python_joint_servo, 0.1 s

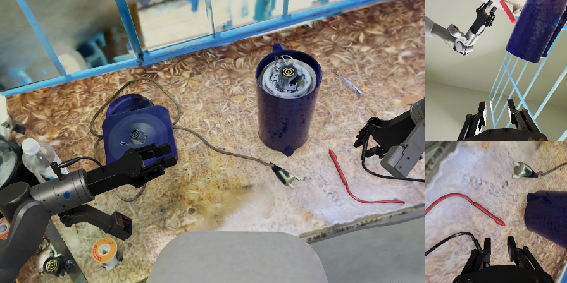R joints 74 57 -64 -80 9 -41 80, 477 -213 98, 9 52 -85, 43 75 50, 25. L joints 18 54 -26 -125 96 -38 38, 356 159 245, 44 -90 1, 82 40 -41, 33. Camera -4 -9 845, 54 13 -83, 9 -99 -9
right.servo_j([1.290, 0.991, -1.122, -1.390, 0.163, -0.711, 1.388])
right.gripper.move(0.025)
left.servo_j([0.311, 0.950, -0.461, -2.180, 1.671, -0.669, 0.661])
left.gripper.move(0.033)

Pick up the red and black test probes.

right.servo_j([1.372, 0.967, -1.220, -1.374, 0.162, -0.749, 1.390])
right.gripper.move(0.024)
left.servo_j([0.263, 0.982, -0.383, -2.151, 1.747, -0.588, 0.733])
